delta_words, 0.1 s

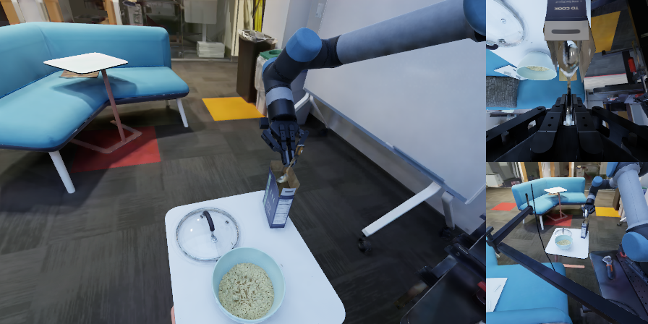R 154 329 485, 14 52 -84, 99 -2 15, 7. Camera 543, 6 59 81, 99 -11 0

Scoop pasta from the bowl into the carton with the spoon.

R right 1 up 32 near 19 tipaway 13 tipleft 3 close 7
